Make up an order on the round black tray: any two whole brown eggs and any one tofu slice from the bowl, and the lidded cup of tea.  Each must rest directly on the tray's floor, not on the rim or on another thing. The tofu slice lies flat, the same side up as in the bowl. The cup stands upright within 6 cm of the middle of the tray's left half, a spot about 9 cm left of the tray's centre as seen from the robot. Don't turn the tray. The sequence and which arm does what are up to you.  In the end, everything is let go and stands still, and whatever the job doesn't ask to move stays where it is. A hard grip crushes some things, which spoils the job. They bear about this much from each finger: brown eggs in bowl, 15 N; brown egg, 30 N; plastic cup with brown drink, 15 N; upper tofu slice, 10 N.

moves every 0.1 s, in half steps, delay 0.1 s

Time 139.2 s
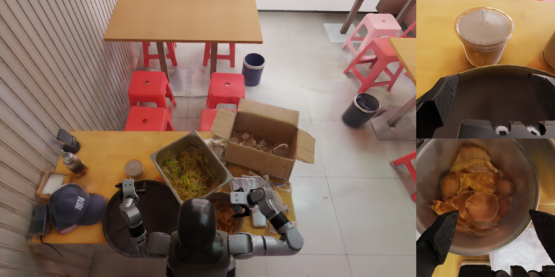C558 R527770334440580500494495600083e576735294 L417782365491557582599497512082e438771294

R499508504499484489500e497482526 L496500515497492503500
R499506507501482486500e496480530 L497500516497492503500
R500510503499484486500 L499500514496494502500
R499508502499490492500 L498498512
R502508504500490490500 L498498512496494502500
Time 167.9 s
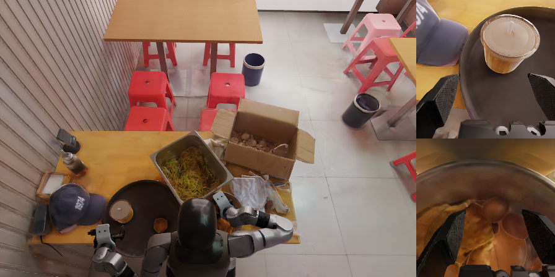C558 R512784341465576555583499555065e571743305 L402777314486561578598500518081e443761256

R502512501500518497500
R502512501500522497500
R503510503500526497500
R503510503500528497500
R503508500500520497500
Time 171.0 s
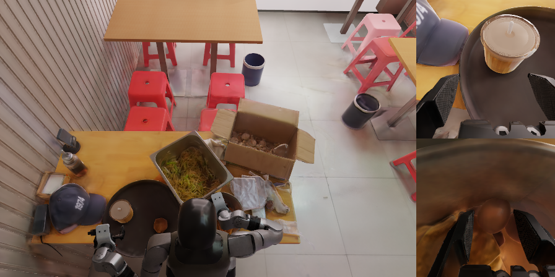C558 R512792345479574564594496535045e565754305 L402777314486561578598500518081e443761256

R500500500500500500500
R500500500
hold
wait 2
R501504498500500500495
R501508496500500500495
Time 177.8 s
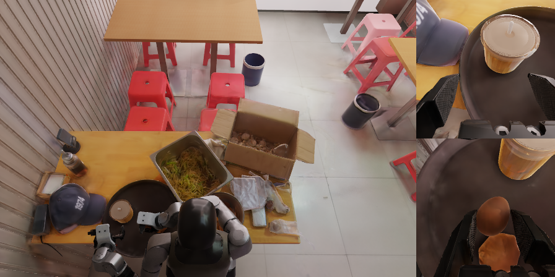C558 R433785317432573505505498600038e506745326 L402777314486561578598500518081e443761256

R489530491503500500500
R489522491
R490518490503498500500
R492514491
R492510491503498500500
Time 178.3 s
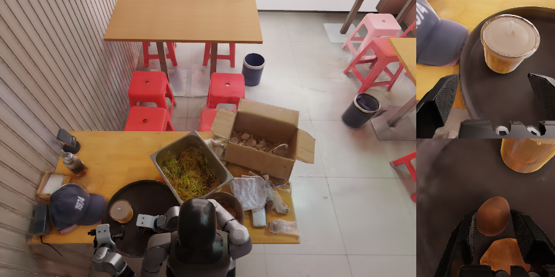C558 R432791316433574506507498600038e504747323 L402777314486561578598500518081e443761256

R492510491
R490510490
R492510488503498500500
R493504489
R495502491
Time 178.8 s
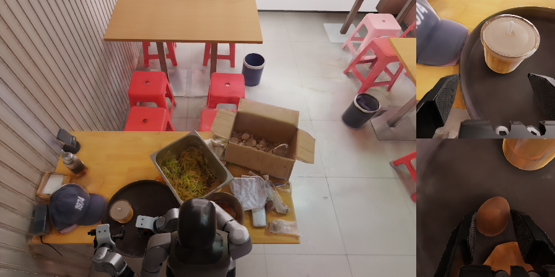C558 R431793316433574507508497600038e503748322 L402777314486561578598500518081e443761256

R498500490
R499500492
R499500492
R499500492
R499500492
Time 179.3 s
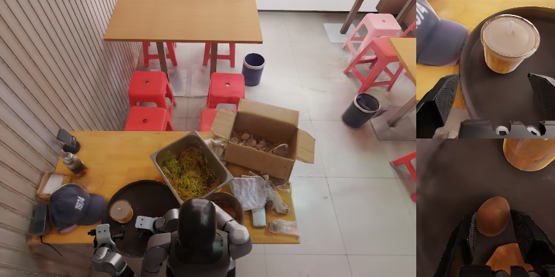C558 R430793316433574507507497600038e503748322 L402777314486561578598500518081e443761256

R499500494
R499500494
R501500496
hold
hold
hold
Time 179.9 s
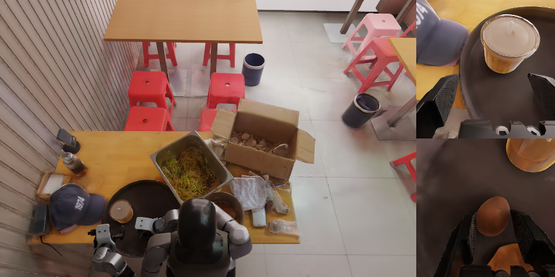C558 R430793315433574507506496600038e503748322 L402777314486561578598500518081e443761256

hold
R500500500499500502521
R500500500499500502521
R497498503499502502514
R496498505
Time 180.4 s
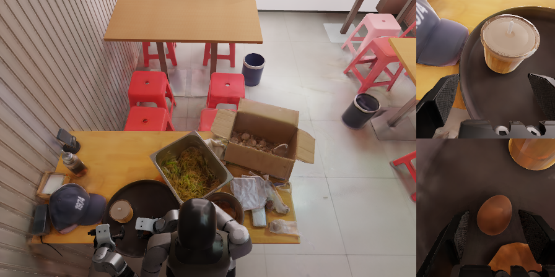C558 R431794315434575506505497600058e503748322 L402777314486561578598500518081e443761256

R497498503
R497498500
R497498500
R502480501
R509464502500498500500
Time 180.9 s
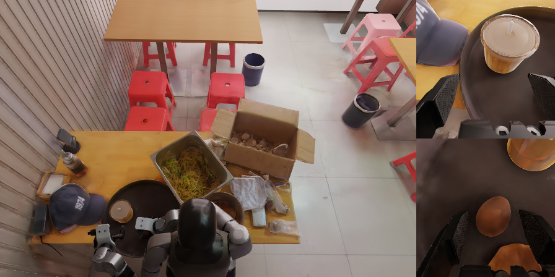C558 R430793315433574507506496600058e504747323 L402777314486561578598500518081e443761256

R525434508500494500500
R538418511500492500500
R557404516499488502500
R571402517497484503500
R586408527497484503500
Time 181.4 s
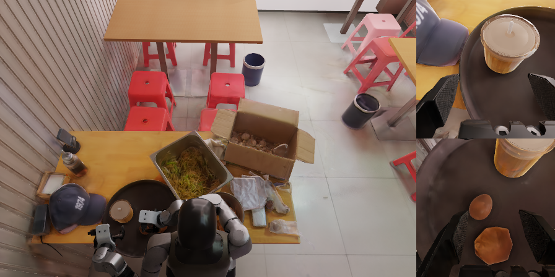C558 R439776321432574505502495600058e511742330 L402777314486561578598500518081e443761256

R590414526497484503500e577472535
R584430520497486503500e571480525
R576442518497488503500
R573454521499490502500
R547470513499494502500
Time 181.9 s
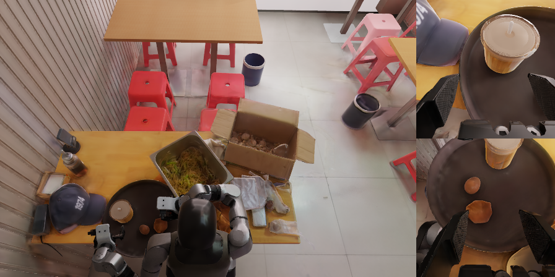C558 R457762327431572499495496600058e527737336 L402777314486561578598500518081e443761256

R549474512
R558472514496498502500
R576468524496500502500
R549476512e559474494
R551480511496502502500e561474489
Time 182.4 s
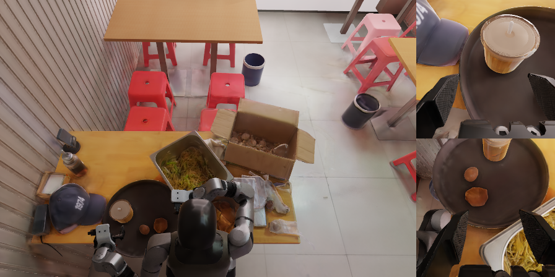C558 R470757331430571496493499600058e540734335 L402777314486561578598500518081e443761256

R559484513496506502500
R577482517493508502500
R552484509496504502500
R555490512499508502500
R564496511497514500500e567486457
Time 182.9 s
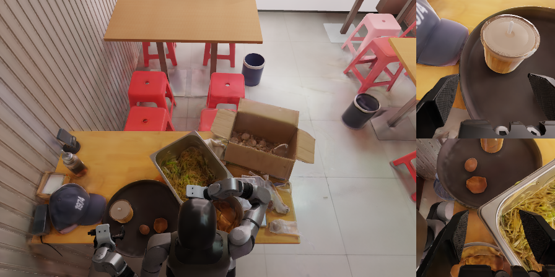C558 R482754332429570496497503600058e553731330 L402777314486561578598500518081e443761256

R583498519498520499500e581482440
R552494509500512500500
R549504507500514500500
R560512508501522496500
R575520513501528493500
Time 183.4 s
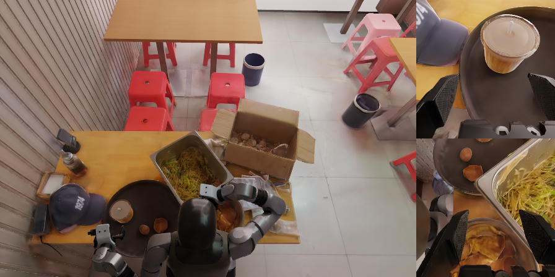C558 R497756334431572504512506599058e565729320 L402777314486561578598500518081e443761256

R568526509504530493500
R565536509505536491500
R544524510506526492500
R534524512507528495500
R533536514505534494500
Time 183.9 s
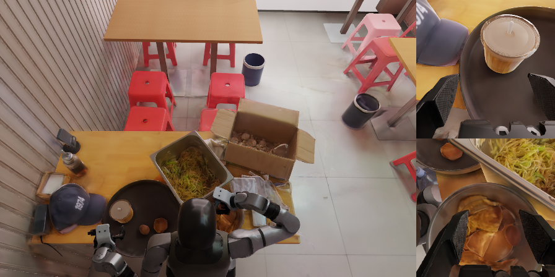C558 R509763335437575518532504595058e574729305 L402777314486561578598500518081e443761256

R539552512501544493500
R531548516502544494500
R527544517502546494500
R523544516501546496500
R521544509497546497500
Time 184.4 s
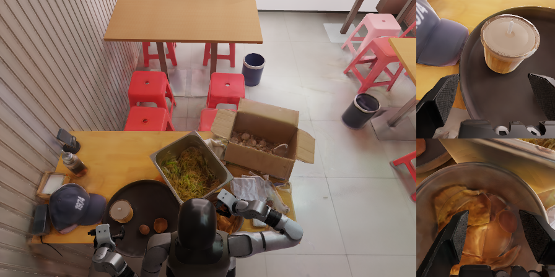C558 R516774338450577539561500579058e575732299 L402777314486561578598500518081e443761256

R519542508495546496500
R518538507497546495500
R516536503495546496500
R516532503495546496500
R517530501494544498500
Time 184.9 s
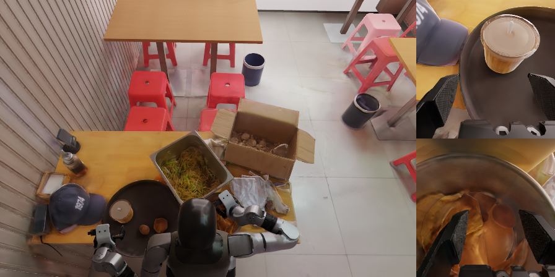C558 R518781341467577554584499554058e574740299 L402777314486561578598500518081e443761256

R513522497494528498500
R513520497494530495500
R511518499495532496500
R505516497494526498500
R513516497495528496500
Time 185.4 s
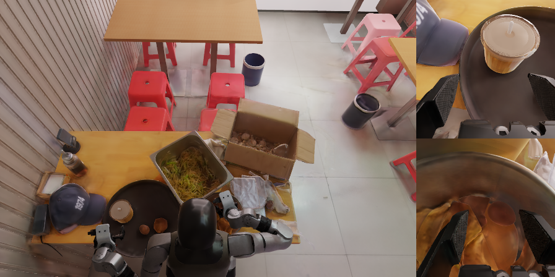C558 R519783342480578559595500532058e571748300 L402777314486561578598500518081e443761256

R513518500497534495500
R510516498495528496500
R513514500497530495500
R516512503498536493500e479522513
R507510501498526496500e484516513
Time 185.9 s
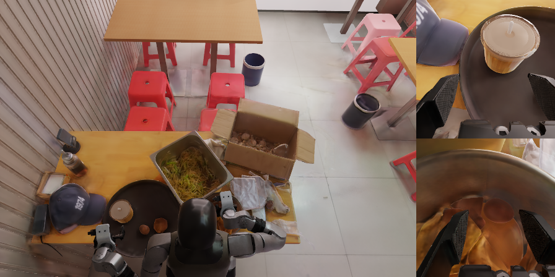C558 R520785342494579561600500509058e567754301 L402777314486561578598500518081e443761256

R510508498498514496500
R508506494
R505504497
R505504497
R505504497
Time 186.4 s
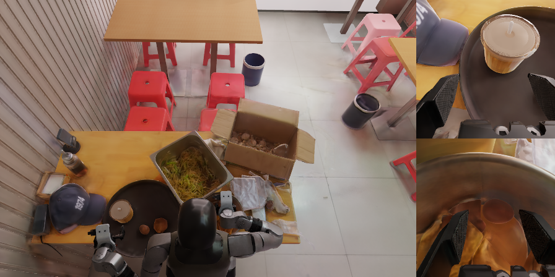C558 R521786343499579561600499503058e565756302 L402777314486561578598500518081e443761256

R503504497
hold
hold
hold
hold
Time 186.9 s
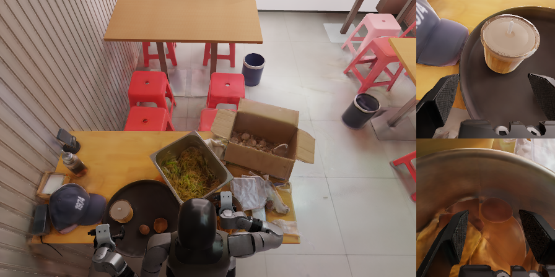C558 R522786342500580561600498503058e565756302 L402777314486561578598500518081e443761256

R502504501498502499500
R502508501496504499500
R502512504494506501500
R500514503494506501500
R499512502494506501500
R499512502494504501500e501492514
R499512504e504488514
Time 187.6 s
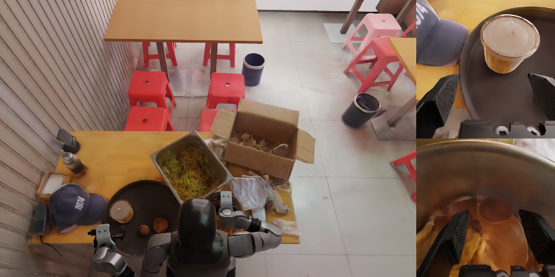C558 R522789343503581558600497499058e564757302 L402777314486561578598500518081e443761256

R500514503496504502500
R497516500495504503500
R499510504
R497510503
R497512503
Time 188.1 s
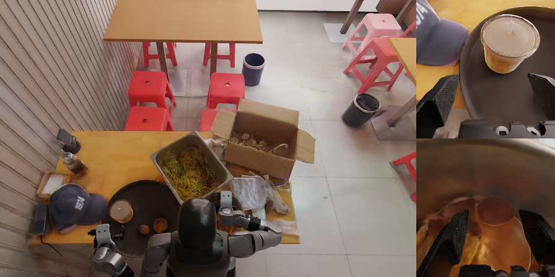C558 R522791343504583556600497497058e565756304 L402777314486561578598500518081e443761256

R497512503
R499512504e501496506
R499510504e502494507
R500506503
R500500500
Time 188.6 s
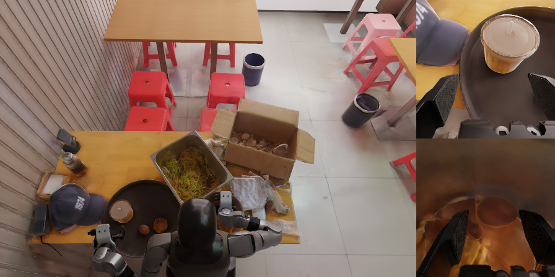C558 R522793344503582557600498497058e565756304 L402777314486561578598500518081e443761256

hold
R500498500
hold
R500498500500500500495
R500498500500500500495
R498498499502500501494
R496500499500500503494
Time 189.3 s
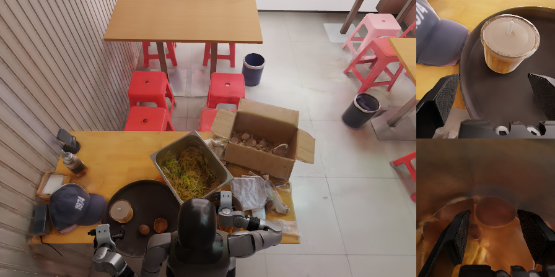C558 R522793344504582557600497497053e565755304 L402777314486561578598500518081e443761256

R497500500499498502494
R498500499500498500494
R498500499500498500494
R498500499500500500495
hold
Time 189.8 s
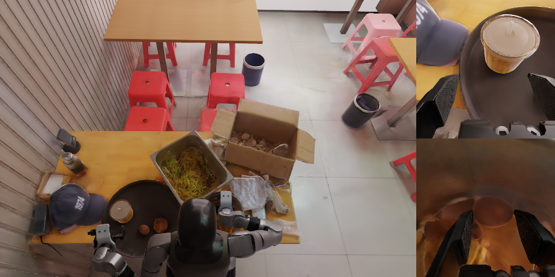C558 R522793344504582557600497497047e565755304 L402777314486561578598500518081e443761256

hold
R497498497502484501507
R495494496502468501500
R495486493504456501500
R492478491503456503500
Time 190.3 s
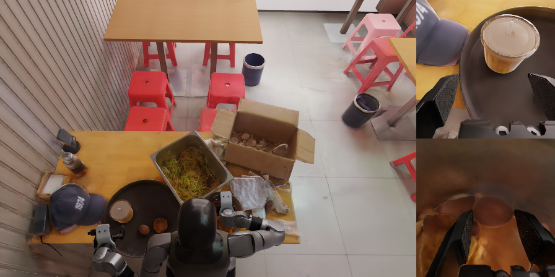C558 R522793343495582557599498512047e568750304 L402777314486561578598500518081e443761256

R491468492503456503500
R489464491503454503500
R488460490503454503500
R489458488503454503500
R488456490503456503500
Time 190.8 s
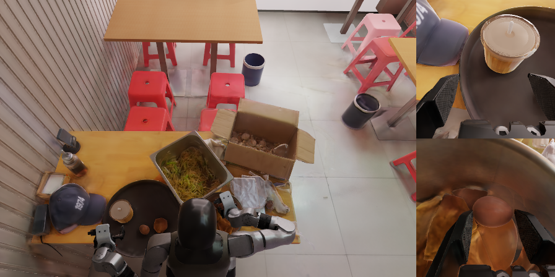C558 R520785340475581553589499545047e573738302 L402777314486561578598500518081e443761256

R488454490503456503500
R490468497503472503500
R496484502503488500500
R499494504
R502494507
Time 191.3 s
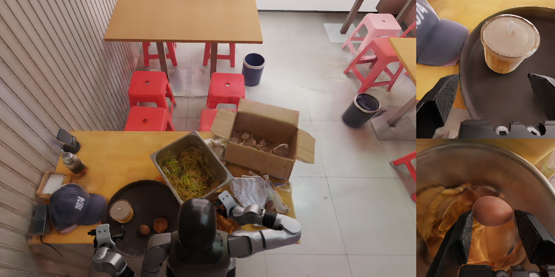C558 R518780338463580547579500562047e575730301 L402777314486561578598500518081e443761256

R504496508
R505496509
R506498508
R505498507
R503498505
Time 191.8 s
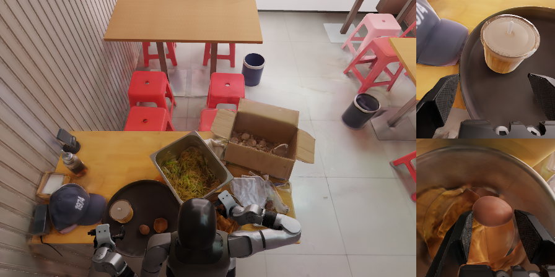C558 R518780339464580548579499561047e575730301 L402777314486561578598500518081e443761256

hold
hold
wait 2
R494484495500484500500
R489468491502468501500
R486456486502456501500
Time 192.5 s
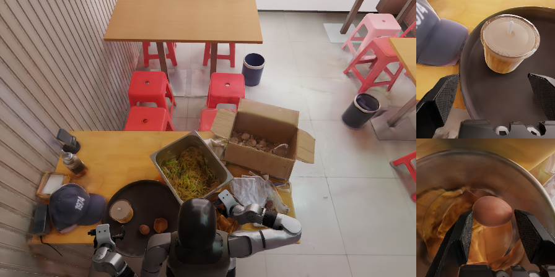C558 R518777339461580546575499566047e575727301 L402777314486561578598500518081e443761256

R481452482500454503500
R477448487503454503500
R477450487502454501500
R476450491503456503500
R476450491502456501500
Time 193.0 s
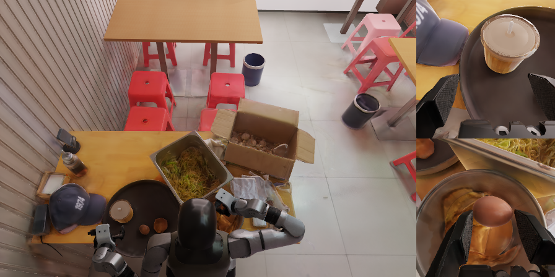C558 R512766335445578529547500588047e574721302 L402777314486561578598500518081e443761256

R467446493503456503500
R463444495503458503500
R450444498500460503500
R440444500500460503500
R432458504499468502500
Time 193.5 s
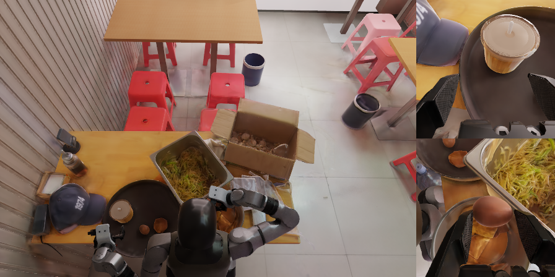C558 R500751334434574511512497599047e569721314 L402777314486561578598500518081e443761256

R434470508499480502500
R430476512499484502500
R454486509497492500500
R449496512499496502500
R440500516502500501500
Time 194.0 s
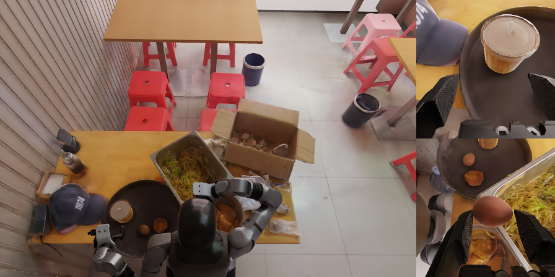C558 R488747335432574502499496600047e556720328 L402777314486561578598500518081e443761256

R419498511502494501500
R444498511
R446510512501502498500
R439520514503506497500
R420526512
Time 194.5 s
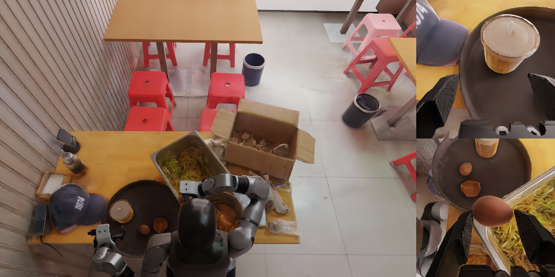C558 R473748335433574500495496600047e544719334 L402777314486561578598500518081e443761256

R446516512503506497500
R449522512504508498500
R442528514505510497500
R428538505504508495500
R451526512504508495500e443524503
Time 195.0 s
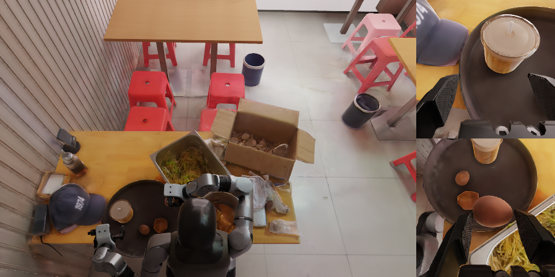C558 R459755335435576501498496600047e530722337 L402777314486561578598500518081e443761256

R453528513504512495500e444530498
R449534512504514495500
R434542510504516495500
R456530513503514497500
R455534510501514496500
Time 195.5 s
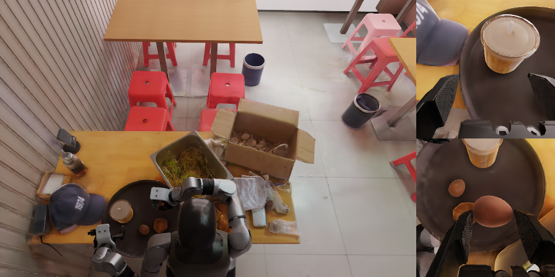C558 R448764335439579506505497600047e517727335 L402777314486561578598500518081e443761256

R451540506501516496500
R437554497501516493500e430530468
R460534508503514497500e454524475
R468540510503516497500
R468550507503514497500
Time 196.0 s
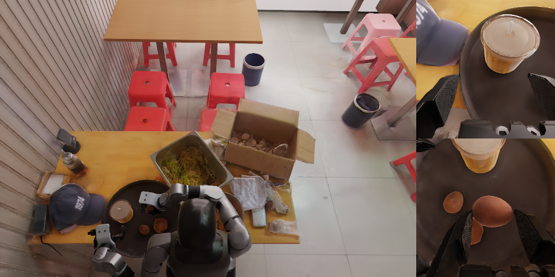C558 R439773335443581511516498599047e506732330 L402777314486561578598500518081e443761256

R458562494500514497500
R472548503501510496500
R485542506501508498500
R492540504
R491540498
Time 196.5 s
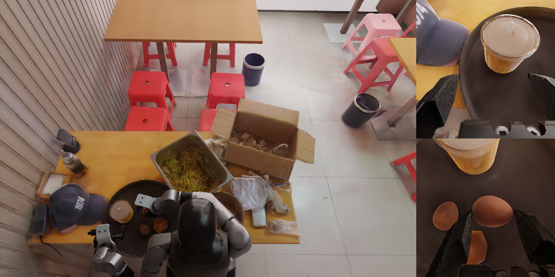C558 R434784334445583513523500597047e501736326 L402777314486561578598500518081e443761256

R493532496
R494526498
R495520496503498500500
R495518496
R494514495
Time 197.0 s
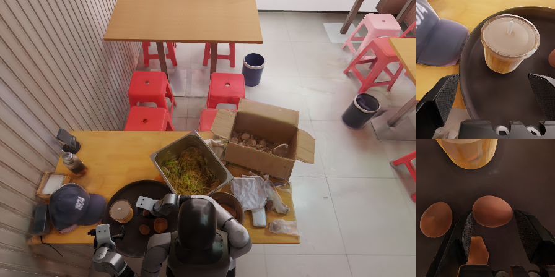C558 R433790334446583514524500597047e500739324 L402777314486561578598500518081e443761256

R494514495
R495514493
R497514495503498500500
R497510495
R497504495
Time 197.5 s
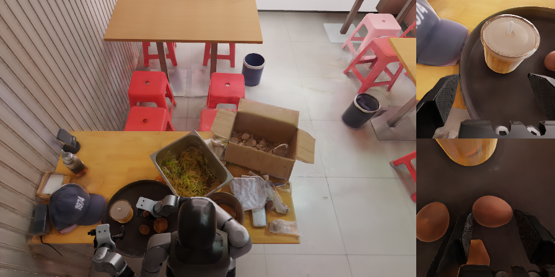C558 R433793334446583514525500597047e499740323 L402777314486561578598500518081e443761256

R497502495
R495500493
R495500493
R497500495
R498500496
R497498497
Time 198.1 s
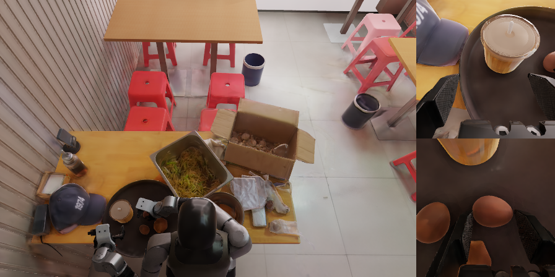C558 R433793334446583514524499597047e499741322 L402777314486561578598500518081e443761256

hold
hold
hold
hold
R502500501500500500518
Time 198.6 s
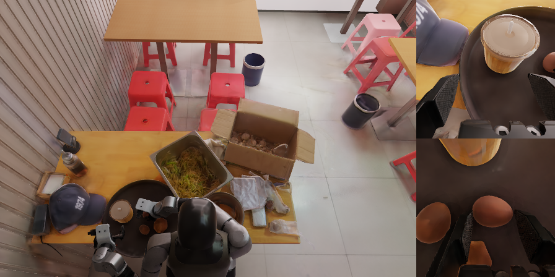C558 R433793333446583514524499597047e499740322 L402777314486561578598500518081e443761256

R500500500500500500518
R500500500500500500512
hold
hold
hold
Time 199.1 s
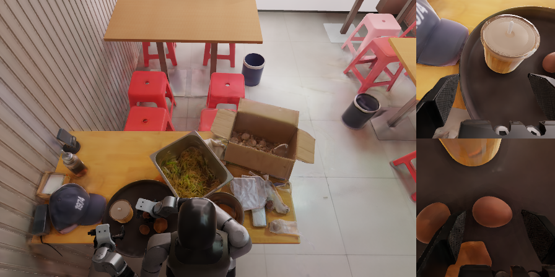C558 R433793333445583514523499597064e499740323 L402777314486561578598500518081e443761256

hold
R504484498
R507468498
R514438493
R520420485
R532398480
R539388472494498501500
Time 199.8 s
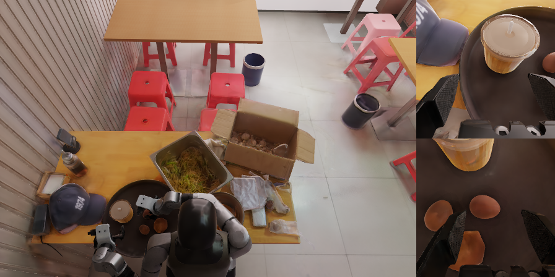C558 R436781335446583517525496597064e502737326 L402777314486561578598500518081e443761256

R528420476494496501500
R511458478493496502500e502502501
R502488491e498510496
R500494497
R500496503
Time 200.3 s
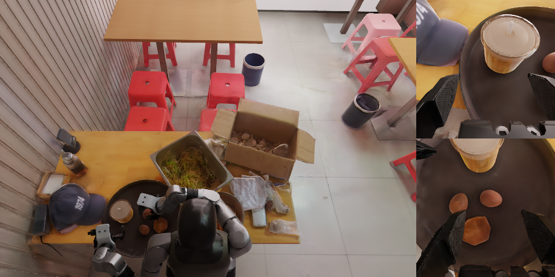C558 R440771331446583514523499597064e504736329 L402777314486561578598500518081e443761256

hold
hold
hold
hold
hold
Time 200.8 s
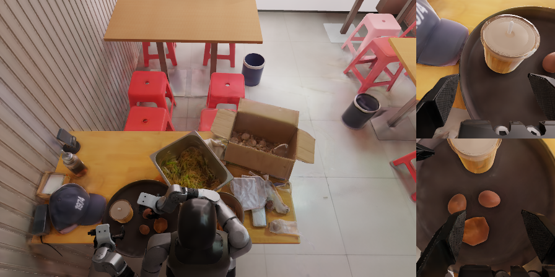C558 R440771331446583514524499597064e504736329 L402777314486561578598500518081e443761256

hold
hold
hold
hold
hold
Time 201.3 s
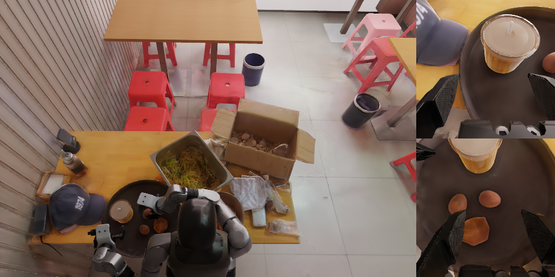C558 R440771331445583514523499597064e504736329 L402777314486561578598500518081e443761256

hold
hold
hold
hold
hold
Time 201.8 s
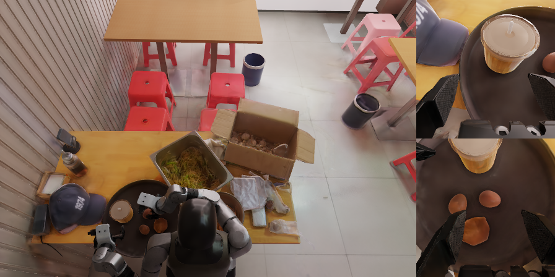C558 R440771331445583514523499597064e504736329 L402777314486561578598500518081e443761256

done
